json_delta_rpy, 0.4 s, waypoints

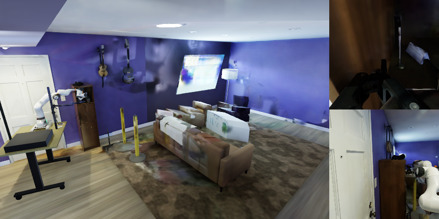R 619 410 155, -45 85 -27, 89 44 -10, 58. Camera 1018 -3515 1035, 35 89 -31, 93 -36 0

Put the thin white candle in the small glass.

{"arm": {"position": {"x": -2.2, "y": 53.9, "z": -11.3}, "rotation": {"roll": 0.1, "pitch": 1.1, "yaw": 1.8}}}
